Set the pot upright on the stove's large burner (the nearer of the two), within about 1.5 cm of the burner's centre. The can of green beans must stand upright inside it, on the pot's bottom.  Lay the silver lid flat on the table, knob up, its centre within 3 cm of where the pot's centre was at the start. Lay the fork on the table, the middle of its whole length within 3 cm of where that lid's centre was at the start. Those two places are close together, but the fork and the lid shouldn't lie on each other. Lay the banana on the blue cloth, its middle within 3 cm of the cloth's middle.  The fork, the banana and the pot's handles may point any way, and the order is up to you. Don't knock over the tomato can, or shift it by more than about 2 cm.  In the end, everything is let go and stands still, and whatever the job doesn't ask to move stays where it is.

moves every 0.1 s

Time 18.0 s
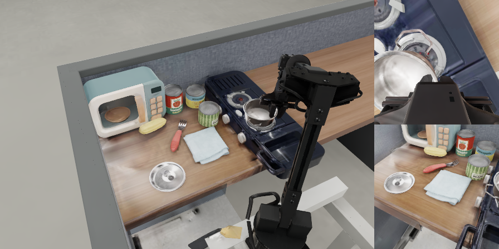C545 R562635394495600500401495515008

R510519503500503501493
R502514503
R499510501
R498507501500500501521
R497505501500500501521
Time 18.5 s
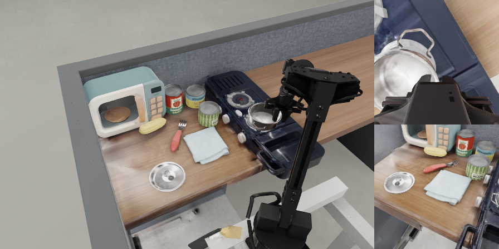C545 R564639395495600502402495517019

R497504501499500501515
R497504501
R498504500
R498503501
R499502501
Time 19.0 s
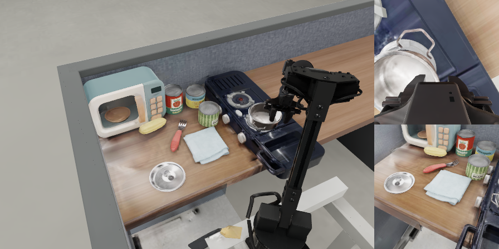C545 R564639395494600501402494517027

R499502500
hold
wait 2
R501483500
R501465501
R494447503
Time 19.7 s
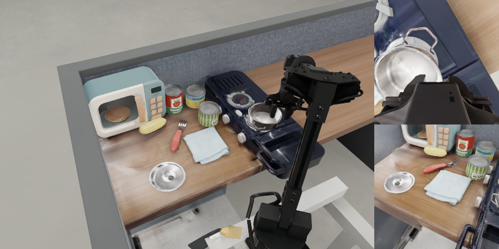C545 R563633395493600499402493517027

R488434506
R466455511503498498500
R446479516502495497500
R434503516500492497500
R433517516500491496500
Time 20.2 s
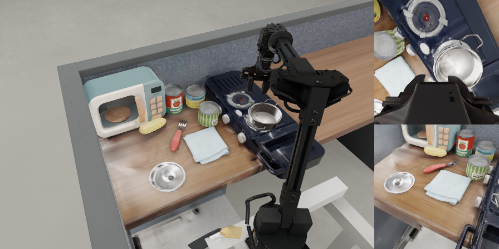C545 R543619401494600502401494512027

R435524515499492496500
R434524517499492497500
R438525516500492497500
R443527514500493496500
R459525509500496497500
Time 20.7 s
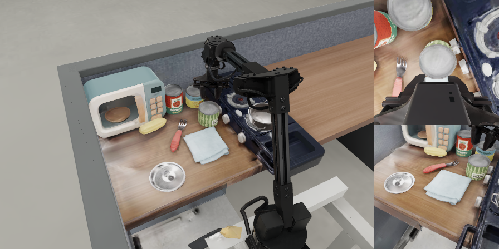C545 R514631409498600500400499501027

R474520505500498498500
R488515503
R495512502
R500507501
R501503500
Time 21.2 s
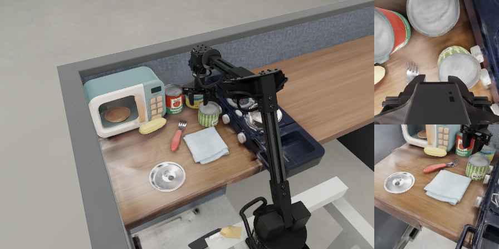C545 R508637410499600500400499499027

R502500501
R502500501
R502501500
hold
hold
hold
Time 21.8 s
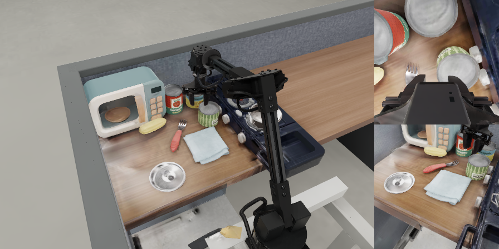C545 R508637410500600501400500499027

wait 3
R503510501
R505520500
R503520499
R501514499
R501509500
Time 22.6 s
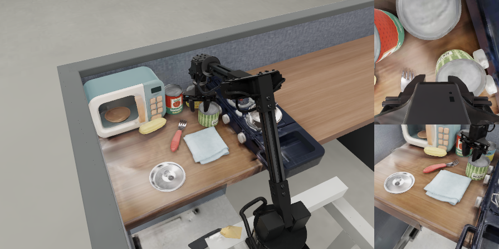C545 R508643410500600501400500499027

R501508500
R500505500499499500473
R500504500499499500473
R500504499499499501486
R500504499499499500494
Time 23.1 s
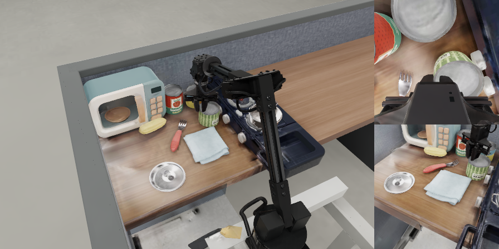C545 R509644411500600502400500500006

R500504499499500500494
R499504499499499500494
R493488498500499500494
R488473497501499501494
R490473498
R491476498
R495482500
R497487501
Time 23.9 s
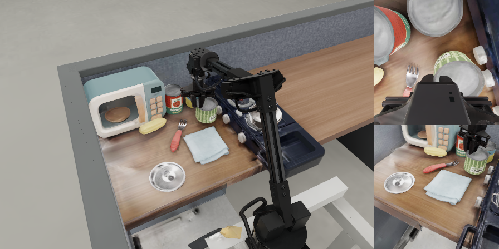C545 R507639410500600501400500498006

R498490501
R498492500
R498491501
R498491500
R498493500
R499496500
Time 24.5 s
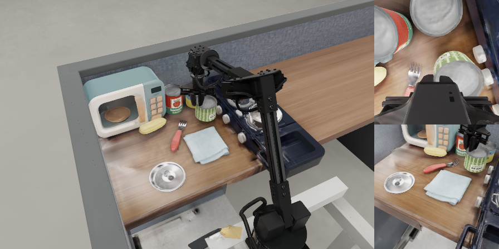C545 R507637410500600502400500499006

R499498500
hold
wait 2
R504484499
R508468498
R528461494501502500495
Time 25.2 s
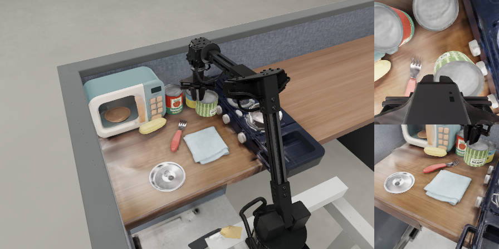C545 R507629408500600502400500499006

R547463488501505500495
R562472484500508500495
R569482484500511500495
R566490483499510500495
R562493484499508500495
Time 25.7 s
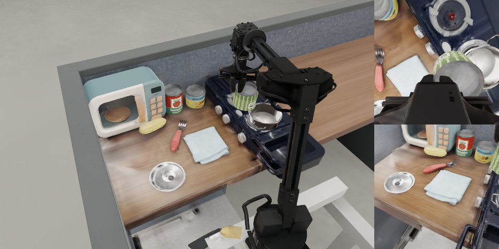C545 R535617401501600501401500512006

R546499488499506500495
R533504492500504500495
R518509495
R509512497
R503508499
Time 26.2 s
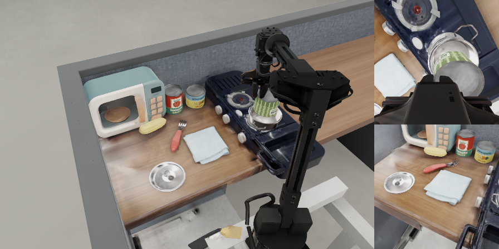C545 R547619397501600499401501517006

R501504500
R501502500
R501502500
R501502500
R502502500
R501502500
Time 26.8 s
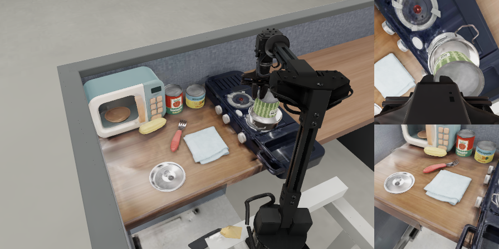C545 R547620397501600500401501516006

hold
hold
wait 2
R499513501
R498526501
R499526499
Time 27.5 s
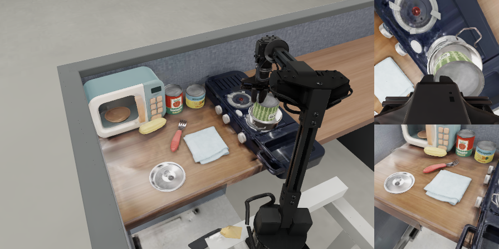C545 R547625397501600502401500516006

R499523498
R499516499
R499511499
R499506500499500500516
R499503500499500500516
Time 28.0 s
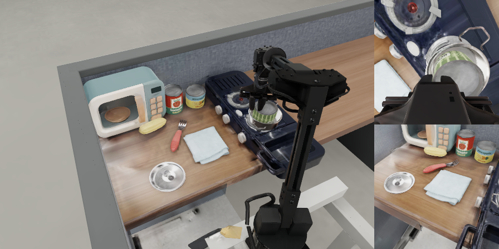C545 R547630397501600501401500516014

R498502500499500500511
R499502500
R499502500
R499502500
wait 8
R500484500
R500468500
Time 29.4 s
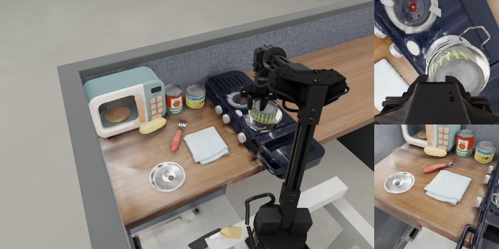C545 R547629397500600499401501516020

R481467488501500500513
R463472476503500500514
R450488468503498500508
R444503464501497500500
R445511463
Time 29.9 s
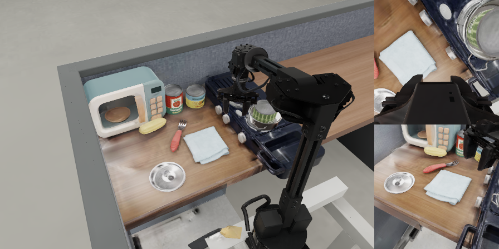C545 R528624384500600498402500520034

R445511464502497499500
R446512464502497499500
R446513463502496500500
R447513464502496500500
R446514463501496500500
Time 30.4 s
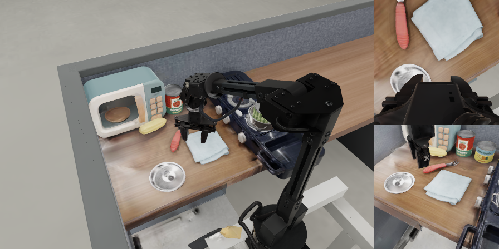C545 R501631367500600500402500520034

R452519467501496500500
R459525470501496500500
R475523480
R488519489
R495515496
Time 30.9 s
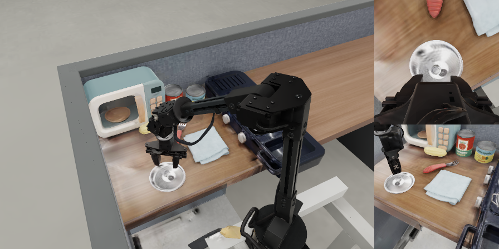C545 R487642357499600500402499517034

R499512498
R500506499
hold
hold
hold
R499498500
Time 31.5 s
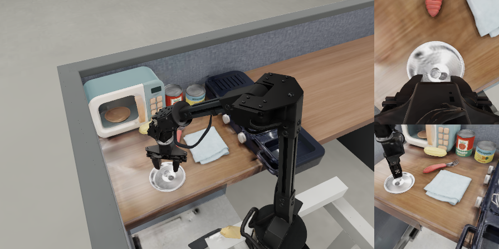C545 R487645357500600500402500517034

hold
hold
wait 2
R500511499
R499522498
R501522497
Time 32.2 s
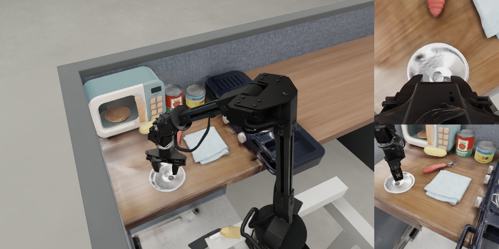C545 R486649357499600501402499517034

R502518498
R501511500
R501508500
R500504500499500499466
R501503500499500499466
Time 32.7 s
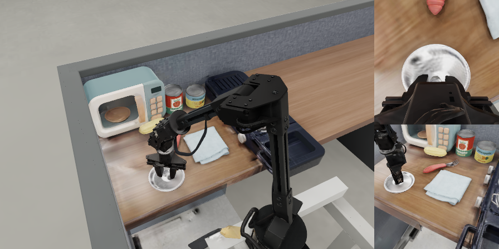C545 R486652357499600502401498517018

R501504500499500499480
R502504499499500499485
R502504499499500499485
R501504499499500499485
R500491500500500500490
R498479502
R498478502
R498479502
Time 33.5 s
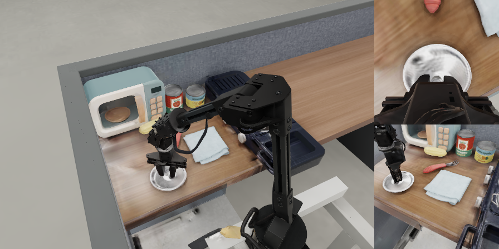C545 R487650356501600500401501517016

R497484503502500503490
R497491502502500503490
R497493502
R499493502
R498493502
R498493501
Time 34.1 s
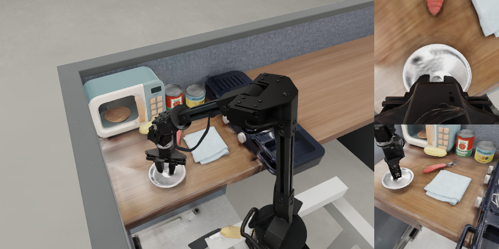C545 R486647357500600501402499517016

R499495501
R499497501
R499498501
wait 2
R484499509500502500490
R469499517500504499490
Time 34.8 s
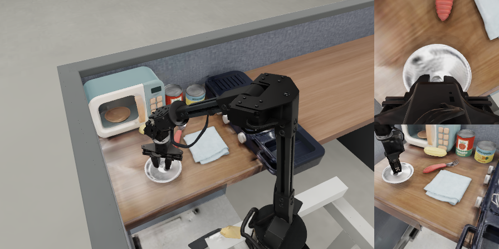C545 R482644360497600503402496519016

R452501526499508499490
R445505529498510497490
R447513528499509498490
R454523523499507498490
R475526512498504498490
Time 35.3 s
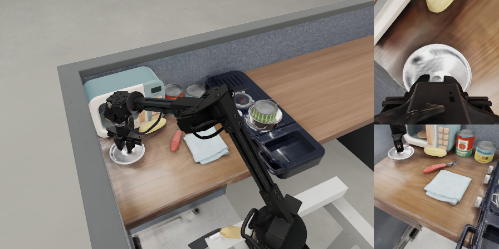C545 R457647374498600502406498534016

R491526504
R498518499
R500512499
R500508499500500499523
R500506499500500499523
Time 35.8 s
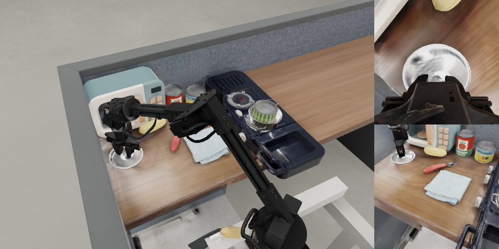C545 R456652374500600500406500534027

R501506498500500499517
R500505499
R500504499
R500504499
R500503498
R500503499
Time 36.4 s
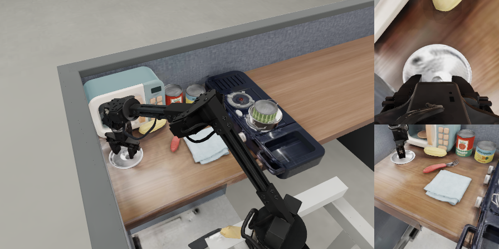C545 R456652374500600501406499534037

R500503499
hold
R500502499
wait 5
R501486500
R500470500
R517460505500499500496
R533453511501498502500
R550465515501495502500
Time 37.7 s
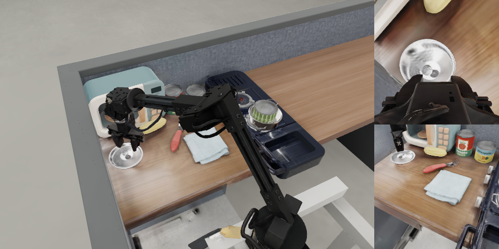C545 R463642373501600500404501529034

R562482519501495501500
R562493519500497501500
R555499516500498501500
R538501512
R525503508501499501500
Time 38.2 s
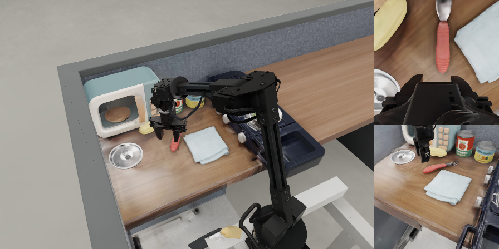C545 R487643380502600500403502523034

R512504505
R506505503
R504502502
R503498502
R502496502
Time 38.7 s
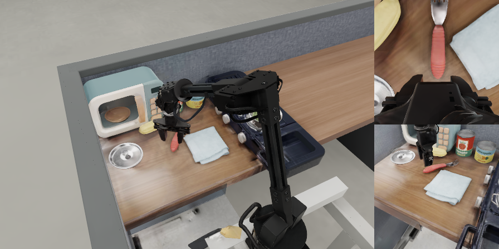C545 R489645381501600501402501522034

R502496501
R502496501
R502497501
hold
R500498501
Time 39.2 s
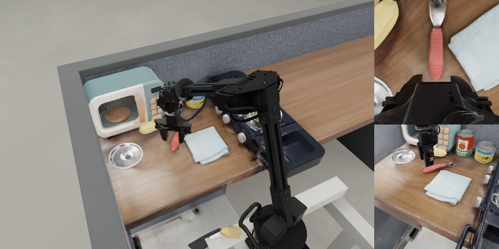C545 R490645381501600501402501522034

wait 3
R501512500
R502527500
R501526499
R502523497
R501515499
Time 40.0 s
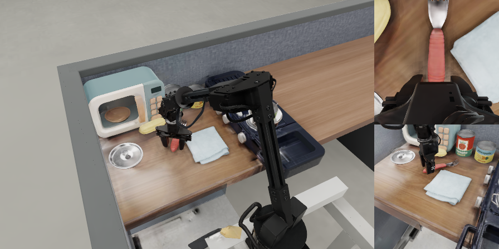C545 R490653381500600502402500522034

R501510499
R501507499499501499466
R500504499499500499466
R500503500500501500479
R500503499499500500479
R501503499499500499479
R499488501501500500490
R498474503
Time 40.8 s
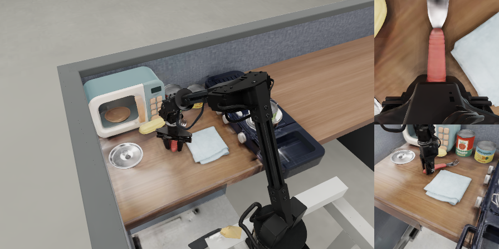C545 R490653381501600501402501522022

R499476502
R497477503503500502490
R499487502
R499493502
R500497500
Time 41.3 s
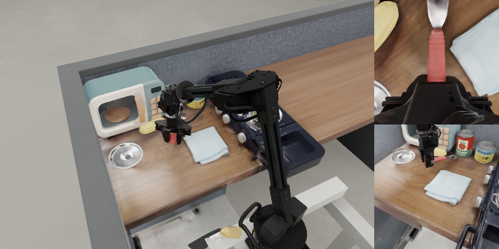C545 R490647382499600502402499522022

R499497501
R499496501
R500497501
R500497501
R499498501
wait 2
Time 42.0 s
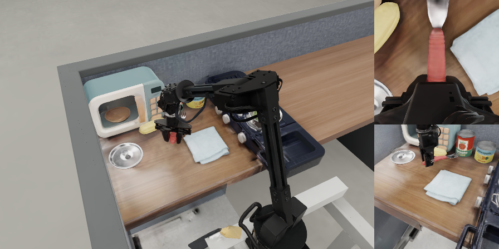C545 R490646382499600502402499522022

hold
R499500485500498500490
R497500471500497500490
R496501453499494499490
R490500441499491500490
R490503436499490500490
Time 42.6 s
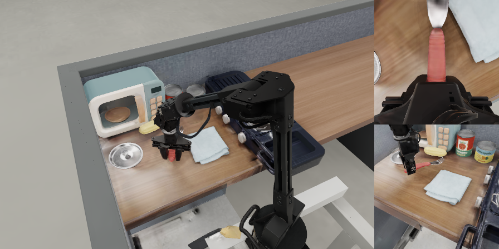C545 R489646363501600500401501515022

R491506436500490500490
R494514450500492499490
R495519462500493500490
R498519479500496499490
R501517492
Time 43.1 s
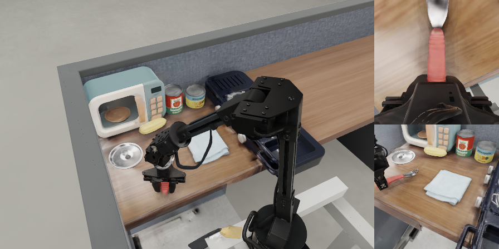C545 R486651345499600501400499506022

R501513498
R502511498
R502507498500500499519
R502504498500500499519
R502504499500500499515
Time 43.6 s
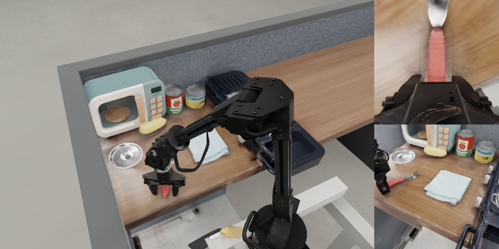C545 R486654345500600500400500506038

R502504499
R502503498
R502503498
R501502499
hold
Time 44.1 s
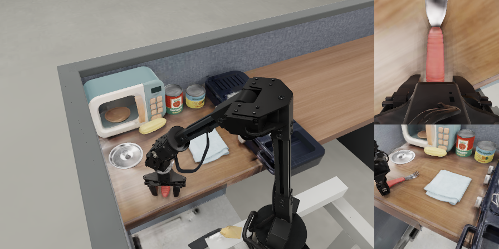C545 R486654344500600501400500506039

hold
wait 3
R500485500
R500470501
R492462519505502500511
R481459538510503501511
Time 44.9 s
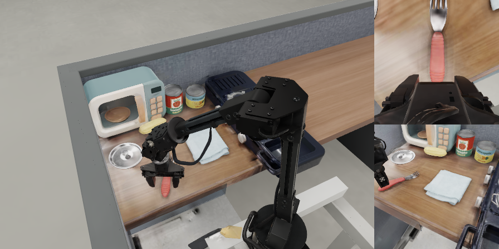C545 R484645348502600505400502505046

R476473550515506500506
R475485557519509499500
R476493559520510497500
R477497558520510495500
R479501553517508496500
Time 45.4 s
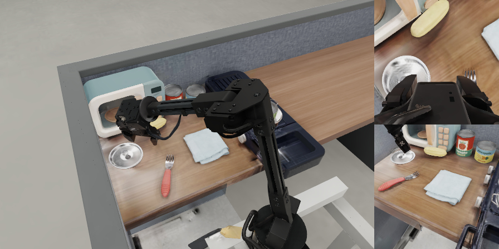C545 R470637376507592539402499519049

R482505548514507497500
R490508533508506498500
R495510521504504498500
R498510511501502499500
R501511505
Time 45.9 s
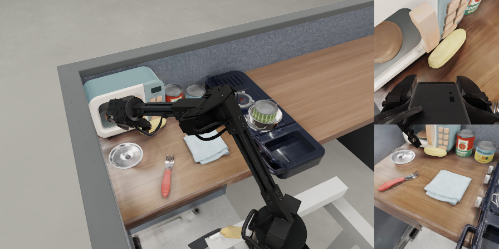C545 R465642388512587548403500524049

R502506504
R502501503
R502499503
R502498503
R502499503
R501499502
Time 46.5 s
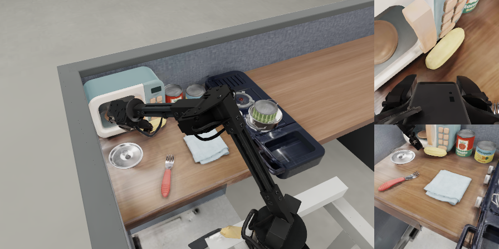C545 R466643389513587548403501525049

R501499502
hold
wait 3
R501510506
R503521512
R505524513
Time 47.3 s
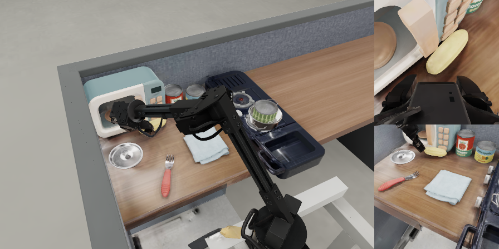C545 R466647391513587548403500525049

R505520511501501499500
R503513509
R501510506
R510503496
R520497487501500501500
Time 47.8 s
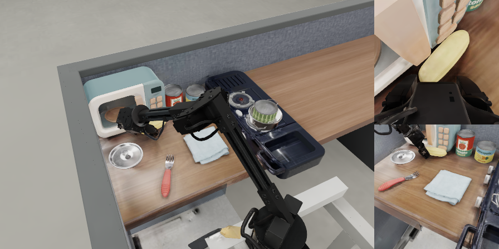C545 R469653393514586549404500527049

R523497483
R521496486
R516497489
R513498491
R506483496497499501500
